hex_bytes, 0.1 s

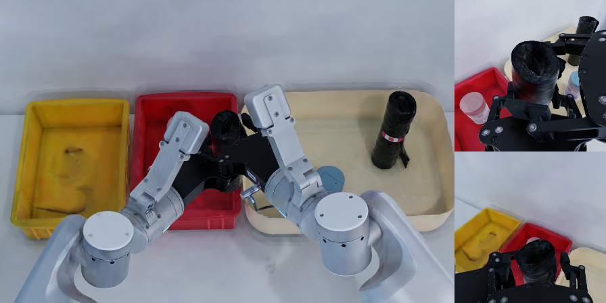R -1 796 534, -52 35 78, 83 0 56, 69. L -4 836 538, 56 29 77, 81 0 -59, 45. Camera 1039, 0 84 54, 100 0 0

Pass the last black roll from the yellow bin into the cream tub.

80480E7F67F68077FB982800800800800800800FFF
